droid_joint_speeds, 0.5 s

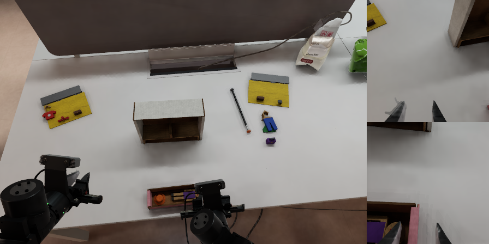R joints 48 101 40 17 37 30, 332 -81 37, 82 2 -58, 4 -100 1, 33. L joints -6 69 46 -14 2 4, 363 247 171, 77 -17 -62, -21 -98 0, 25. Camera 164 0 748, 51 -3 -86, -6 -100 0

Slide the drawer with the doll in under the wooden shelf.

[-0.01, 0.04, 0.02, 0.02, 0.00, 0.01, 1.00, 0.00, 0.00, 0.00, 0.00, 0.00, 0.00, 0.71]
